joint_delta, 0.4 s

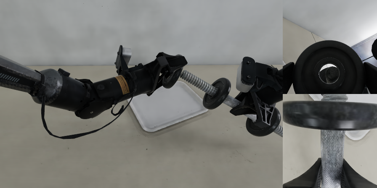R joints -8 88 -51 34 46 -100, 322 -259 125, 31 33 -89, 91 -37 18, 24. L joints -38 112 -56 26 -52 -74, 370 -80 209, 52 -85 -5, -43 -32 85, 94. Camera 13 -10 446, 75 2 -66, 1 -100 -2

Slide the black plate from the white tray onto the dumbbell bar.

R500500500500500500476 L467525492458477534459
